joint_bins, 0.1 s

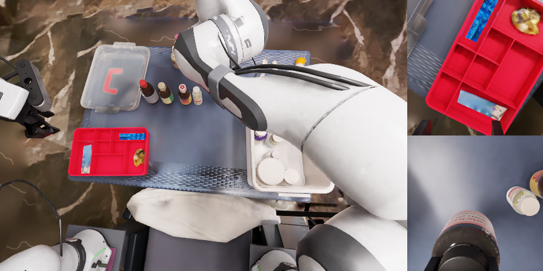R joints 3 29 26 -88 -15 112 -122, 627 -86 234, -1 -4 -100, 45 89 -4, 41. L joints 38 -31 -30 -140 -16 112 73, 404 374 310, -1 0 -100, -84 -55 1, 52. Camera 264 -94 862, 24 6 -97, 9 -100 -4

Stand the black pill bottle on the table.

127 132 128 124 125 136 116 3 128 128 128 128 128 128 128 151
